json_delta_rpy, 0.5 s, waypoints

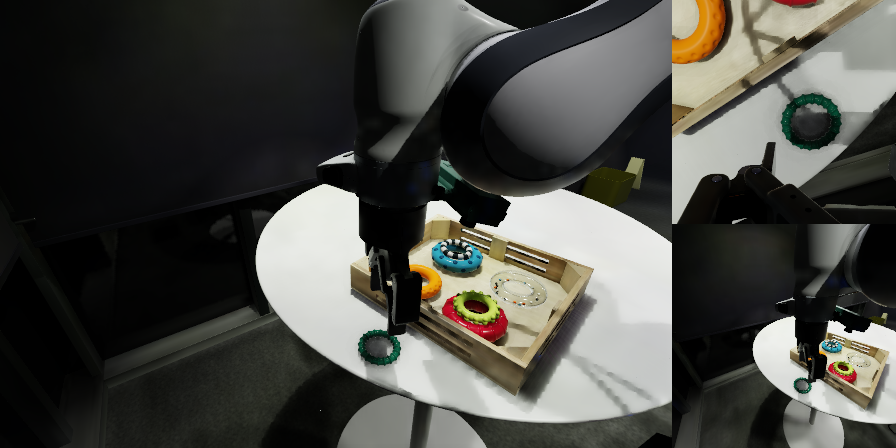R 538 342 86, 0 1 -100, -93 37 0, 82. Camera 279 551 396, 77 -42 -48, -49 -87 -4

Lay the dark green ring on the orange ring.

{"arm": {"position": {"x": 9.4, "y": 2.6, "z": -4.7}, "rotation": {"roll": -0.5, "pitch": 0.2, "yaw": 1.5}}}
